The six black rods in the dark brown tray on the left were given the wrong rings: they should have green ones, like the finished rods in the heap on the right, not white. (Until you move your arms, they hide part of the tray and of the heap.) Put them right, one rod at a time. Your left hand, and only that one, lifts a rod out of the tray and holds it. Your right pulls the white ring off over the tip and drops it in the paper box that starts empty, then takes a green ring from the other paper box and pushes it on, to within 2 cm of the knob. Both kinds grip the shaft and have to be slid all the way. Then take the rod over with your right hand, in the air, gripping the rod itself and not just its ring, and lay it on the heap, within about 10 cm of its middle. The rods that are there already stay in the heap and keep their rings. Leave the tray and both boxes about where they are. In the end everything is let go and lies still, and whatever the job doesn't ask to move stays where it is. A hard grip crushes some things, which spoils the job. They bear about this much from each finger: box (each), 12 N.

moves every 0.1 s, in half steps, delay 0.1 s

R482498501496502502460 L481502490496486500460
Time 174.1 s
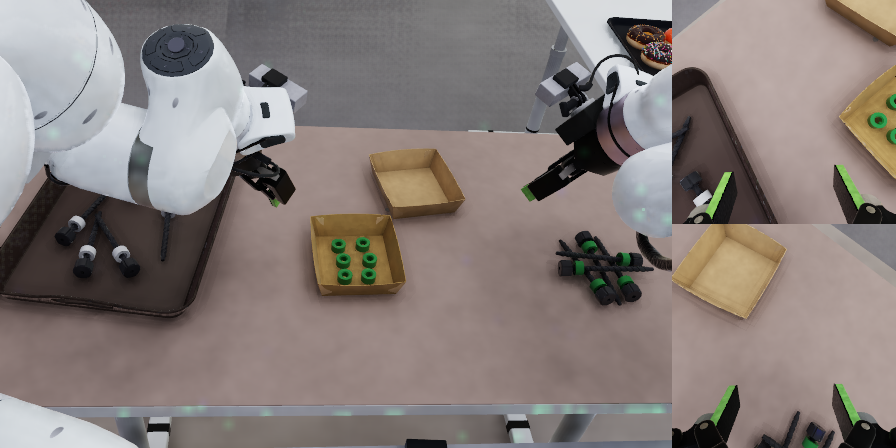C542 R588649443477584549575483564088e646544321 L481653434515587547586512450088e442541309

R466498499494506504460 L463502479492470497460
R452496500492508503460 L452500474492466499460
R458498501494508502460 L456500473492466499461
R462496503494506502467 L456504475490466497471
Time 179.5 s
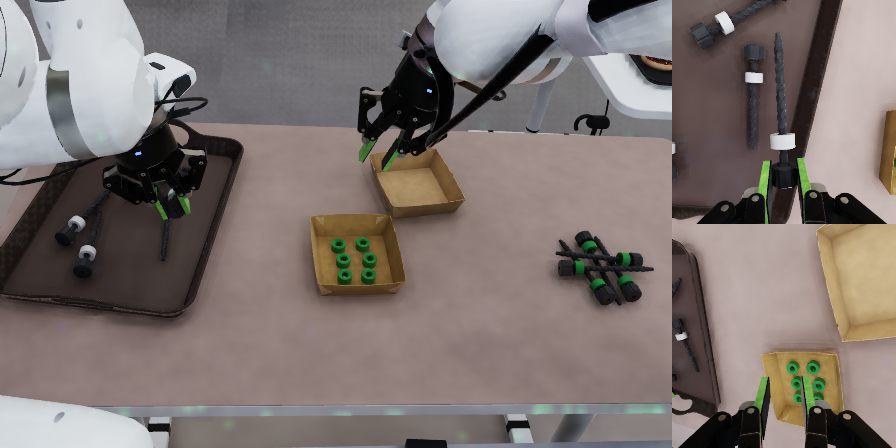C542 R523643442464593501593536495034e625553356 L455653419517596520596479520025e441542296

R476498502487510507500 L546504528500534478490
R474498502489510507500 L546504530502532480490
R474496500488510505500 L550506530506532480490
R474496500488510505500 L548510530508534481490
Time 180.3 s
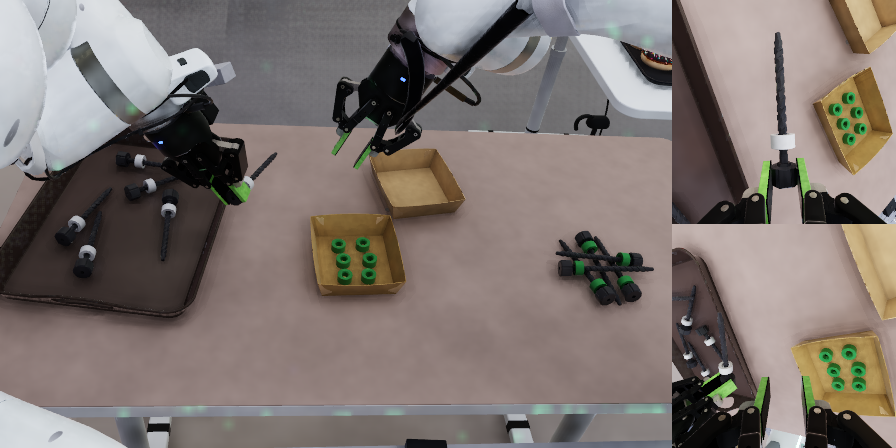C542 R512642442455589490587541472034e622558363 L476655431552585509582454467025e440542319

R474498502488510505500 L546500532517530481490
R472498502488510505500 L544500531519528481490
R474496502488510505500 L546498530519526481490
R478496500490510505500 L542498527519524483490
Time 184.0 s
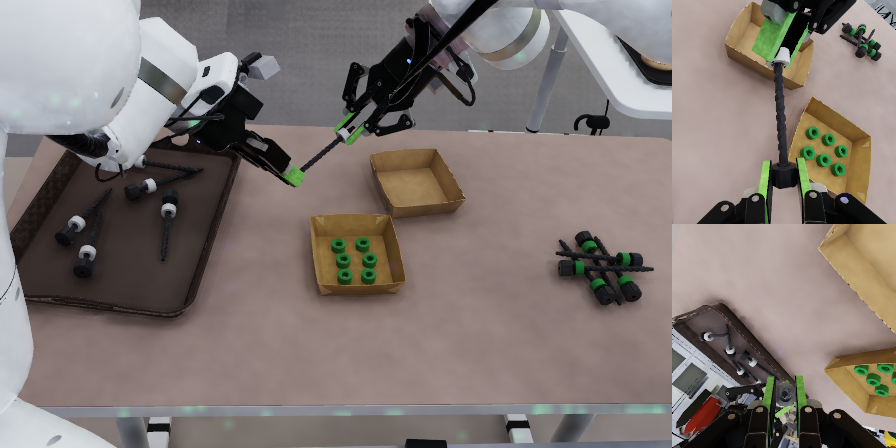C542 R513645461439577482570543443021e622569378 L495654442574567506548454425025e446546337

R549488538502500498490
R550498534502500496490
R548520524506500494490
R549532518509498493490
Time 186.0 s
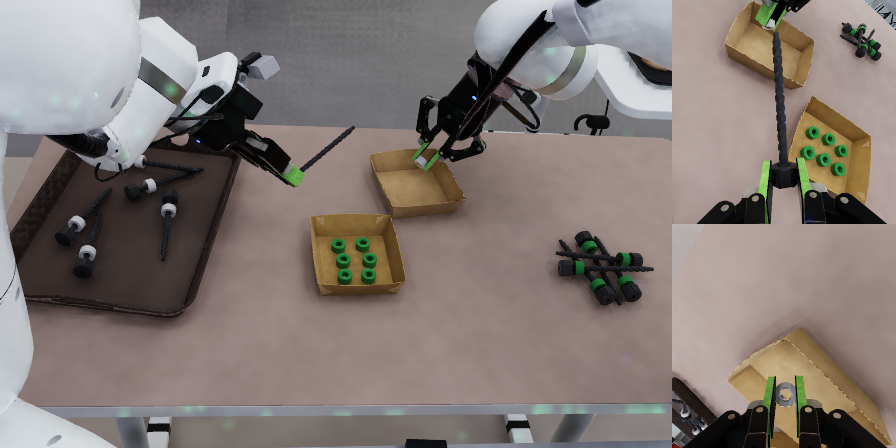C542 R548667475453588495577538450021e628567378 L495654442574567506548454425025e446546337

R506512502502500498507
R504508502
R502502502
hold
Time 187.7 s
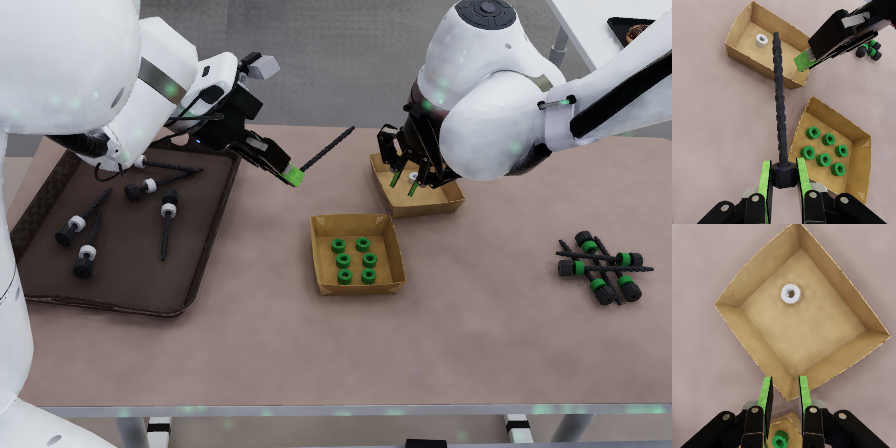C542 R538662452488596526589522461028e621555356 L495654442574567506548454425025e446546337

R478500444522502478500
R478498444522502480500
R478500444522500480500
R480500450520500479500
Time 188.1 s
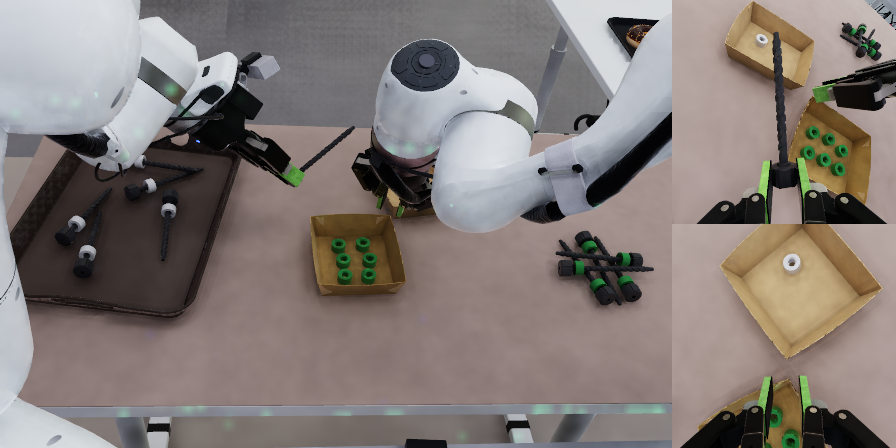C542 R531662438505591542593512464028e617554350 L495654442574567506548454425025e446546337

R483498459515502483500
R484500469513502487500
R491500485507500492500
R493502485506500494500
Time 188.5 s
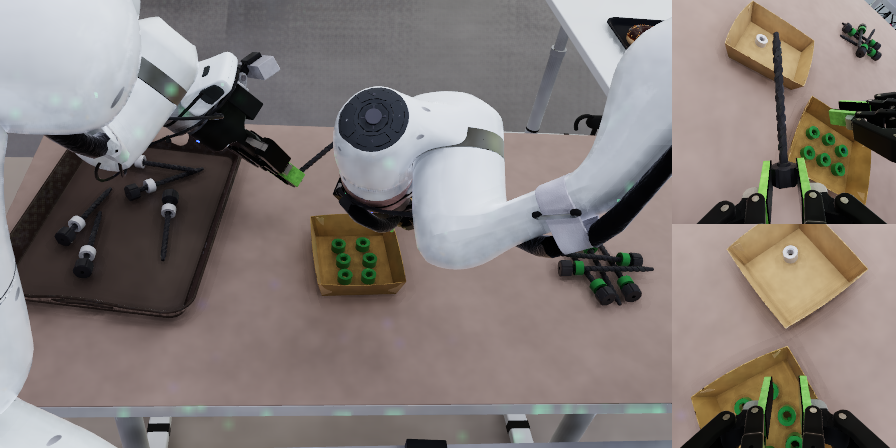C542 R528662430515585551593505465028e613554347 L495654442574567506548454425025e446546337

R493500485506500494500
R490502479507500492500
R489502483504500494500
R493500491504500496500
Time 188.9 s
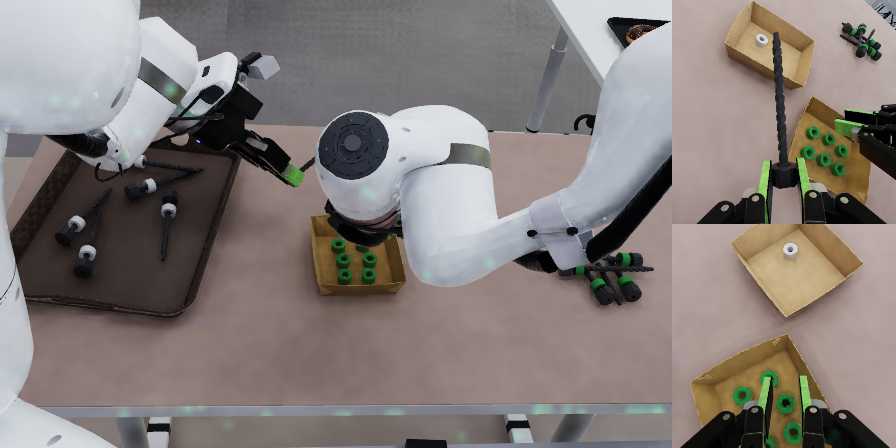C542 R527662426519582555594502465028e611555346 L495654442574567506548454425025e446546337

R495500490504500496500
R493502483504500494500
R493500487504500494500
R496502494
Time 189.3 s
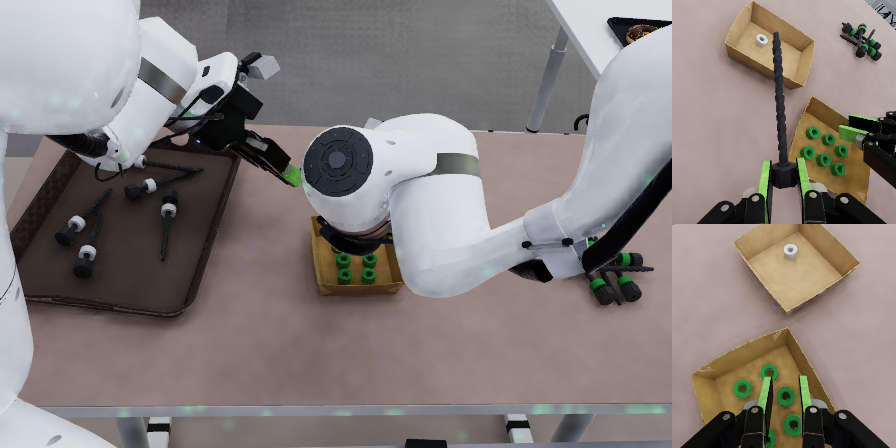C542 R526662424521580557594500465028e609556345 L495654442574567506548454425025e446546337

hold
hold
hold
R498528500
R498556500
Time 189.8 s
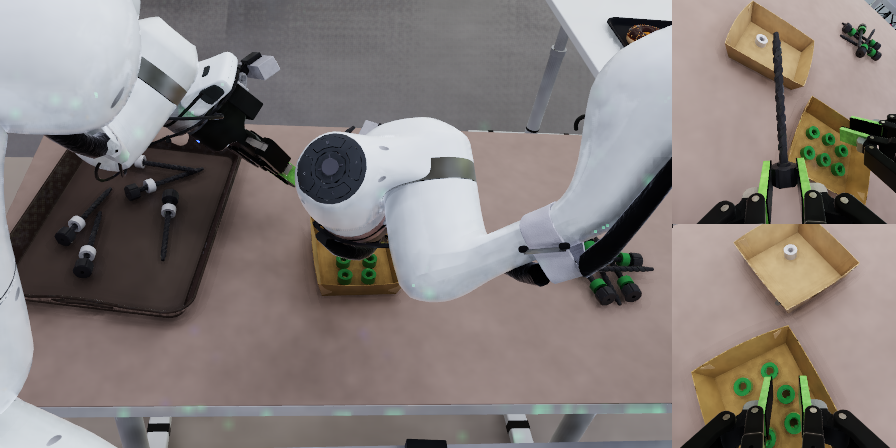C542 R525663423522579558594499465028e608557345 L495654442574567506548454425025e446546337

R496560502
R498542504
R498514502
R498512500
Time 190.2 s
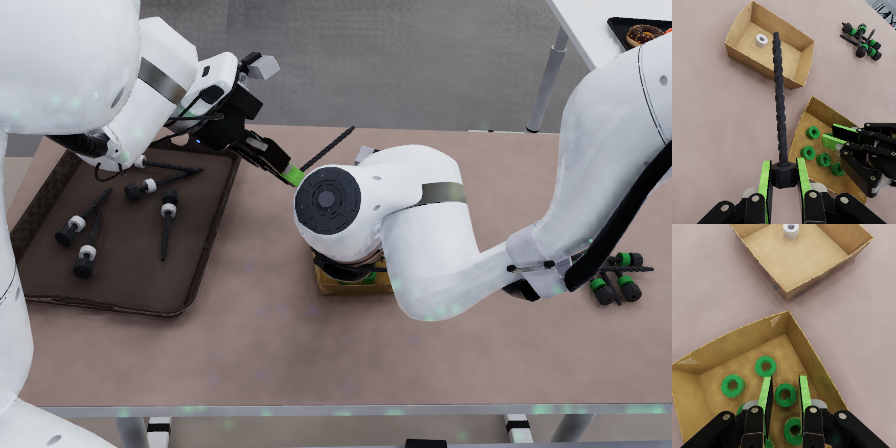C542 R525673424522579558594499465028e605559347 L495654442574567506548454425025e446546337

R498508500500500502472
R498504500500500502472
R500498500500500500474
R500496500500500500479
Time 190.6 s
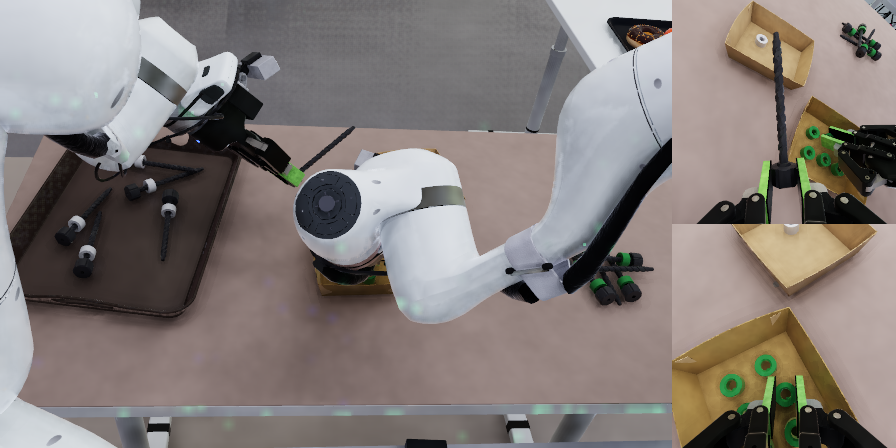C542 R525674424522579558594500465021e604560347 L495654442574567506548454425025e446546337

R500476500500500500479
R500454500498500502479
R501440508491500507490
R505440514487500513490
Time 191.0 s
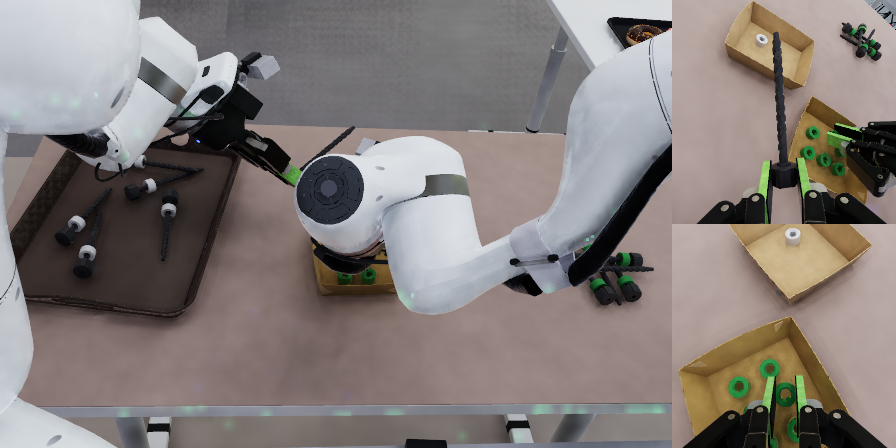C542 R525668424521579557594501465021e607558347 L495654442574567506548454425025e446546337

R506450531478500522490
R505456535474500528490
R505462544472498528490
R504468546474498528490
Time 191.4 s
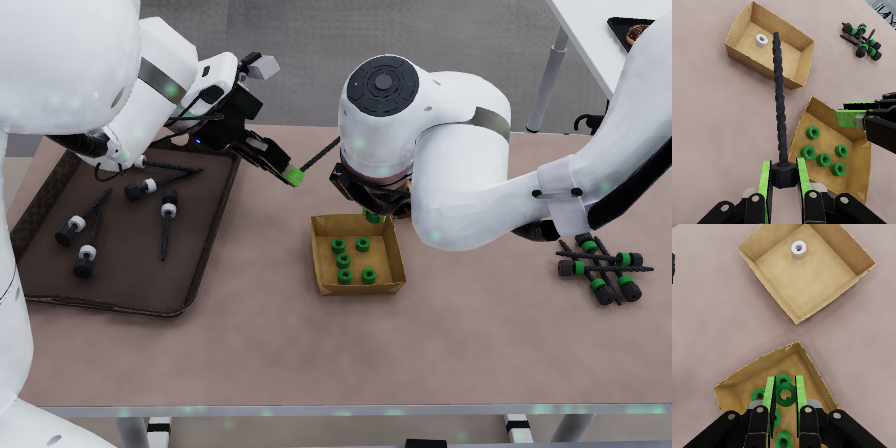C542 R526657431507589544592511463021e615553347 L495654442574567506548454425025e446546337

R498474548472500530490
R502474554472498530490
R500476556472498528490
R498478556474498530490
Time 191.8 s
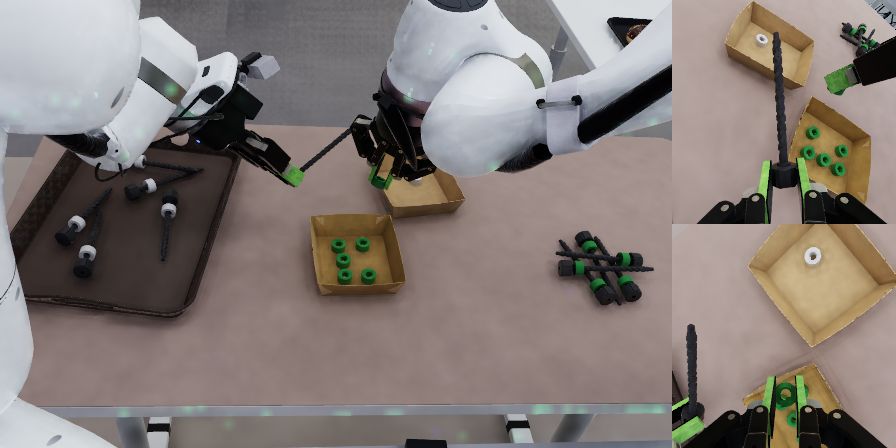C542 R527650443487596526589523460021e620553351 L495654442574567506548454425025e446546337

R496480556472498530490
R498478558472498530490
R496478558474498528490
R490482549476498526490
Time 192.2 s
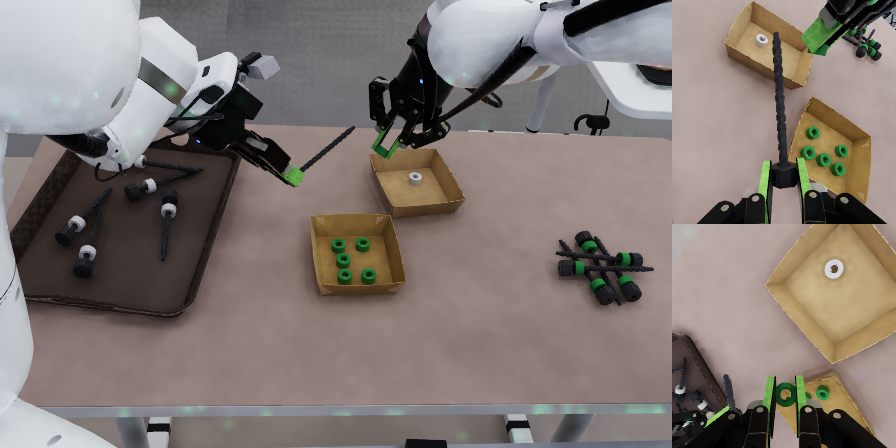C542 R528646455467594508583533454021e621556359 L495654442574567506548454425025e446546337

R492488531483498519490
R486490523485500517490
R479490516485500519490
R482492521485498519490
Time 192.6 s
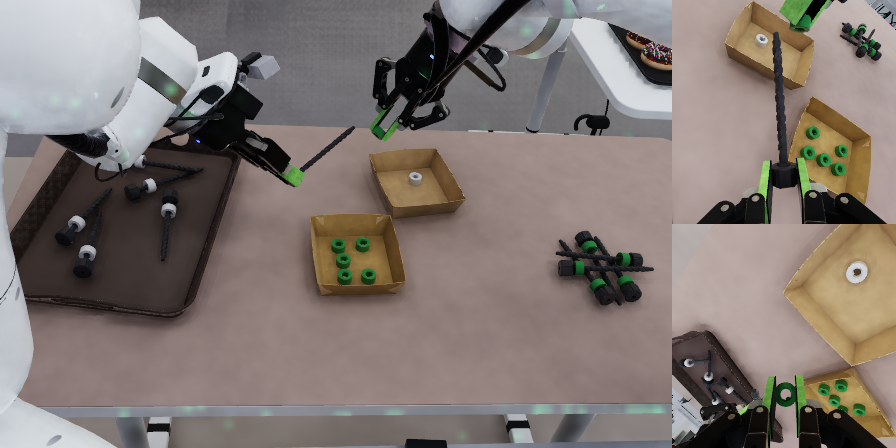C542 R526644462455590497578537450021e621560366 L495654442574567506548454425025e446546337

R491496517489498511490
R487496507491500509490
R480494502491500511490
R485496507491500511490
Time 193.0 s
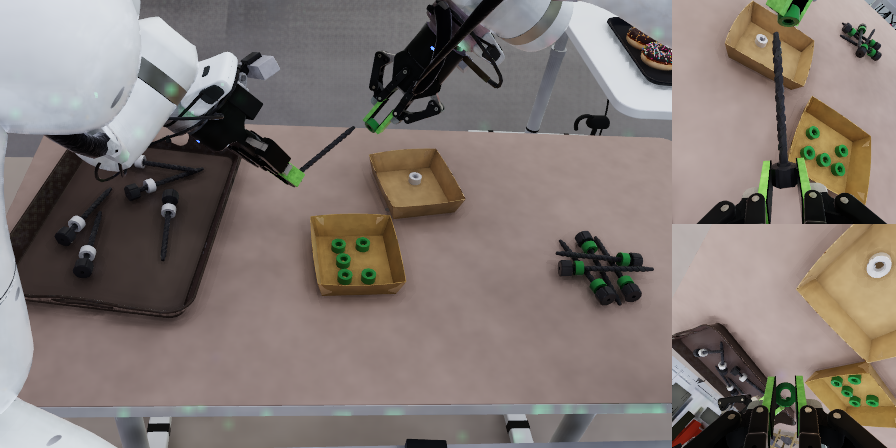C542 R523643465446584489574541446021e621565372 L495654442574567506548454425025e446546337

R487498511491498511490
R483496507491498511490
R486496505491500509490
R494498504496500506490
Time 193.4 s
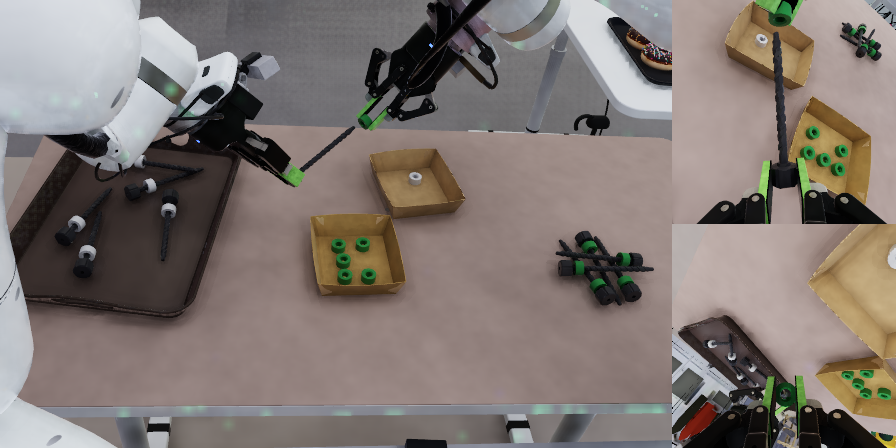C542 R521643466440579484571542444021e621568376 L495654442574567506548454425025e446546337

R496498500
R496496498
hold
hold
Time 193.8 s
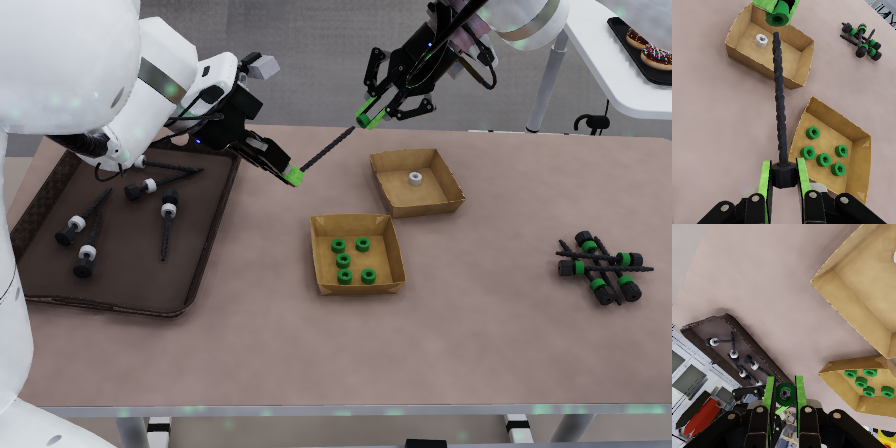C542 R520642467439577483570543443021e621568377 L495654442574567506548454425025e446546337

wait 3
R494504498
R488506493
R481510489
R479512486
R473514482
R472514478
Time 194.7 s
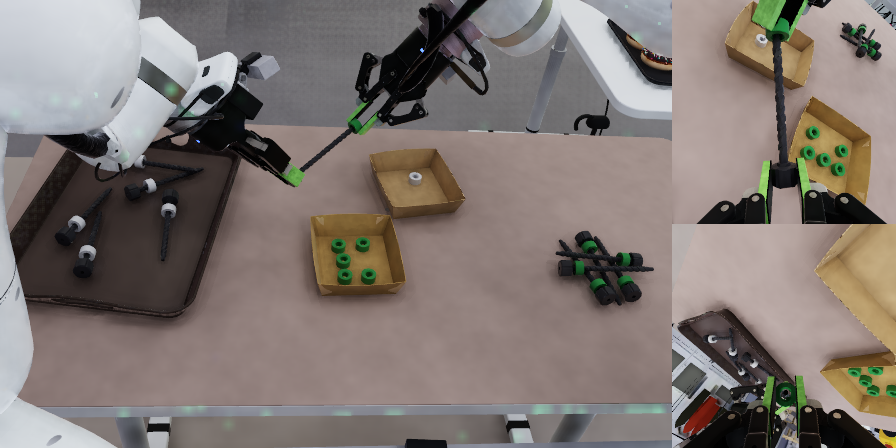C542 R517644464439577482570543443021e620568376 L495654442574567506548454425025e446546337

R466516471
R461518465
R457520463
R457520463
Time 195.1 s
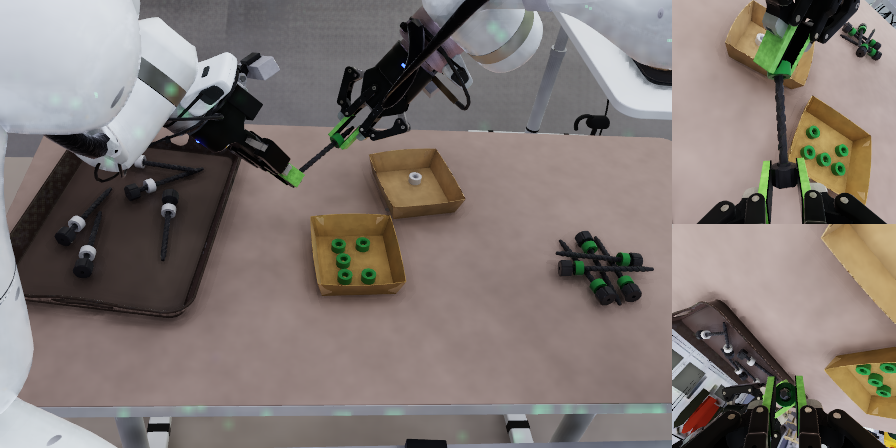C542 R509647457439577482571543443021e618568375 L495654442574567506548454425025e446546337

R459520463
R460520467
R475512480
R481510485
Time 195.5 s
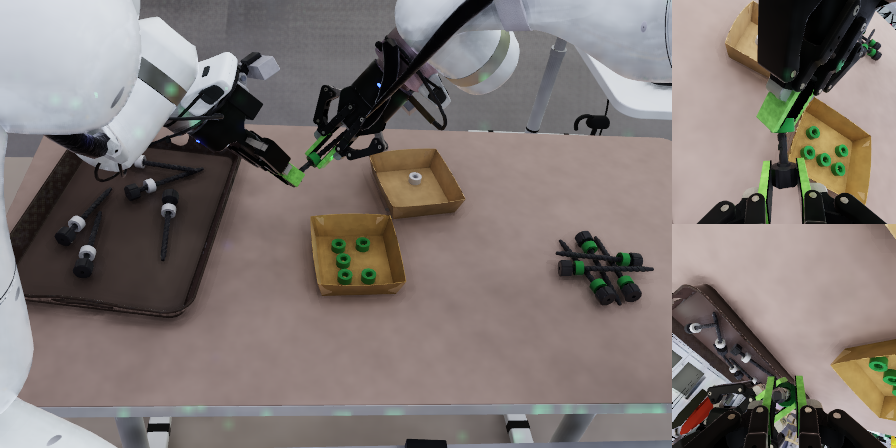C542 R501651450439577483571543443021e615568373 L495654442574567506548454425025e446546337

R481510485
R481510487
R486506493
R494502500
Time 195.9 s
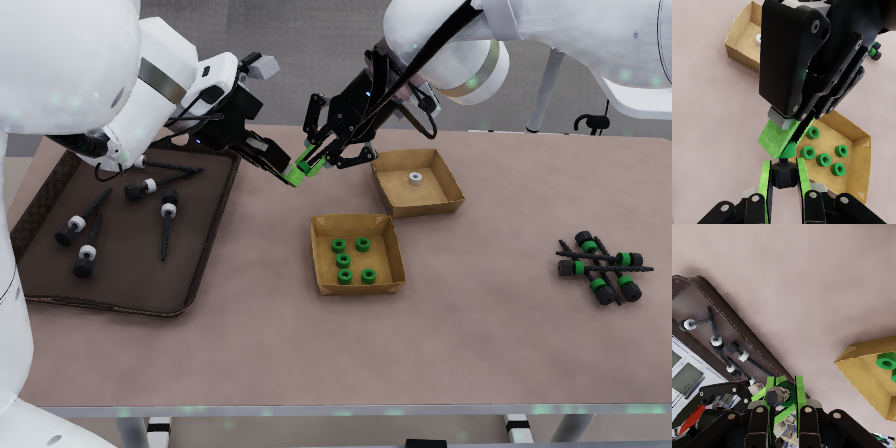C542 R498652447439577483570543443021e614568372 L495654442574567506548454425025e446546337

R498502502500500500514
R498502500500500500509
R502500504506504494509
R505498508513508489500
